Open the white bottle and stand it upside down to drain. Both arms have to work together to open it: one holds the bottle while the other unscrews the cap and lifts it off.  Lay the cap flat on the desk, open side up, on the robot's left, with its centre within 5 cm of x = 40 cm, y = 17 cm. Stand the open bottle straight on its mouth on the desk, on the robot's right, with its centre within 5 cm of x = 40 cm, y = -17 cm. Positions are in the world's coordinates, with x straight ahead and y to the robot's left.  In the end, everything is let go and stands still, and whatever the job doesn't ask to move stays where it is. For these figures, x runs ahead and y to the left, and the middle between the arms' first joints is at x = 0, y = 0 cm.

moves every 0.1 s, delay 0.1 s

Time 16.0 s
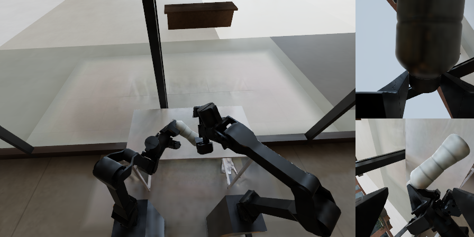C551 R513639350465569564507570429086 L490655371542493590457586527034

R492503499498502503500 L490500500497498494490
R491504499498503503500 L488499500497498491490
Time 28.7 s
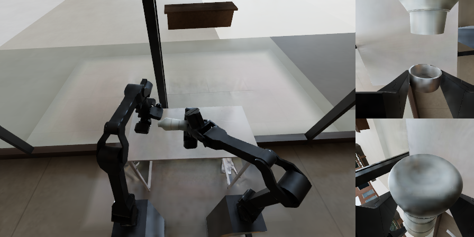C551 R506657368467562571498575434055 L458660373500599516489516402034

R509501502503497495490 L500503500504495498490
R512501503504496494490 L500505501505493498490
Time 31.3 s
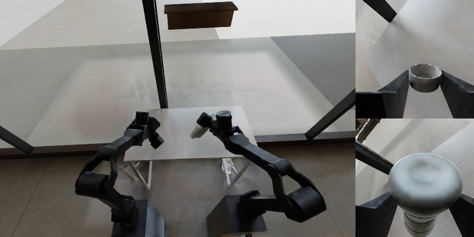C551 R536662375478553582580558483055 L458680374509575565568543440034

R511508503507491483490 L501514501509489487490
R510508503507491483490 L501514501509489486490
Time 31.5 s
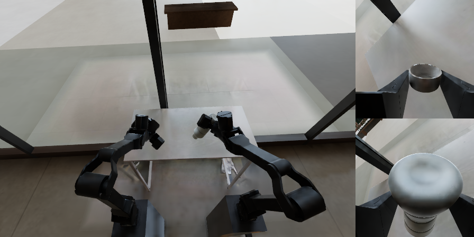C551 R538663376479552583587549491055 L459683374510570570577539450034

R509508502507490484490 L500514501509490486490
R508508502507490484490 L500514501510490485490
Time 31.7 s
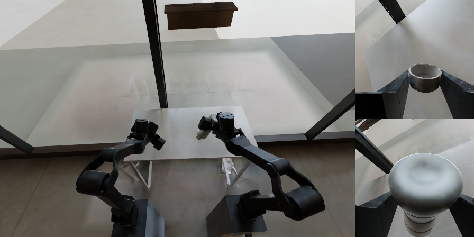C551 R539664376479551584591541498055 L458685374511566574582536456034

R504506501503494490490 L500508500506494491490
R503505501504495490490 L500508500505495491490
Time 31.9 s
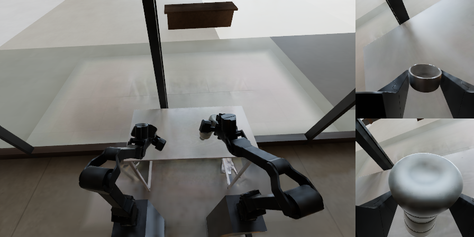C551 R541666376479550584595530507055 L459688375512559580589529465034

R505507501505493487490 L500511501507493488490
R504507500504494490490 L500509500506495491490
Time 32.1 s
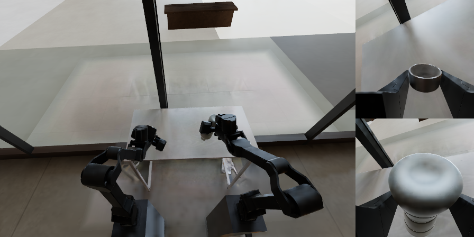C551 R542667377479548585597522511055 L458690375513556582592524469034

R503506500504494490490 L500508501506495491490
R503507501505493487490 L501510501507494488490
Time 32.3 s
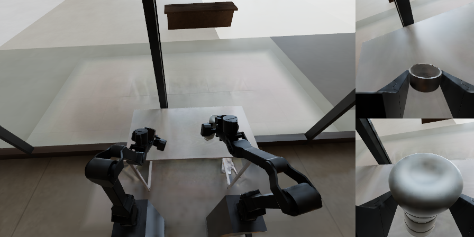C551 R542668377479548585597517515055 L459692375513553584594521472034

R502506500504494489490 L500508500505495490490
R502509500502497495490 L500506500504497493490
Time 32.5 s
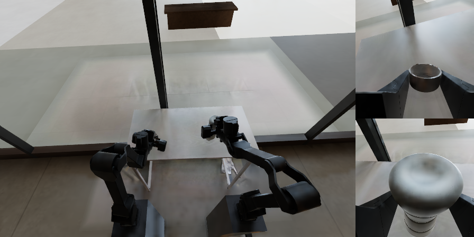C551 R543669377479547586598508520055 L459693375513548586596514477034

R502513500501499498490 L500507500504498493490
R503515501501499497490 L500508500505497492490
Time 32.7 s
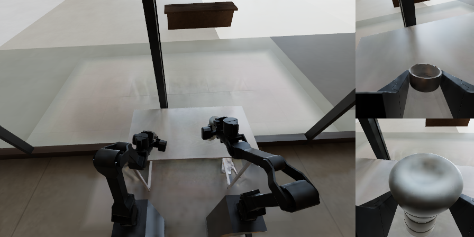C551 R544671377479547586598505521055 L459695375514545588597510480034

R502513501501499497490 L500507500504497492490
R501508500 L500504500502498495490
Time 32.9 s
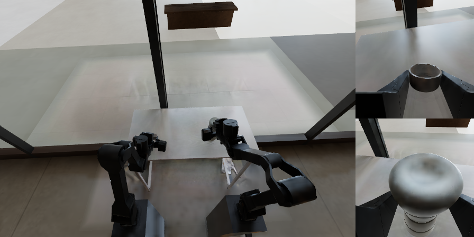C551 R544674377479546586598503522055 L459697375514541590598505482034

R501505499 L500506500
R500504499 L500508500
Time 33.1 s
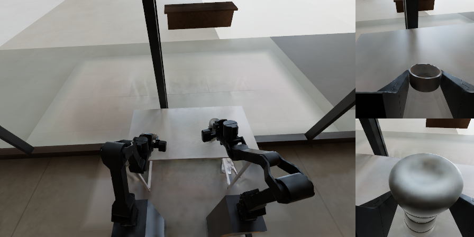C551 R544675377479546586597502522055 L459697375514541590599503483034

R500505500 L500509500501499499490
R500505500 L500508500
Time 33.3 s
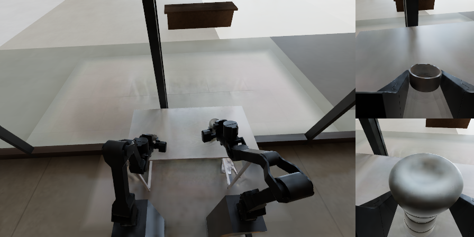C551 R544676377479546586598502522055 L459700375514541590599502483034

R500504500 L500507500
R500504499 L500506501
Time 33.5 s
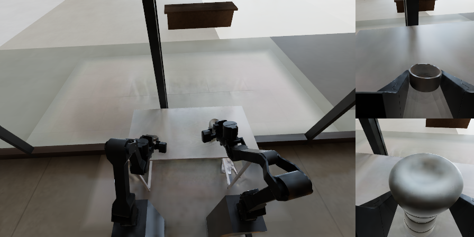C551 R544676377479546586598502522055 L459701375514540590599502484034

R500503499 L500505501
R500502500 L500505500501500499490
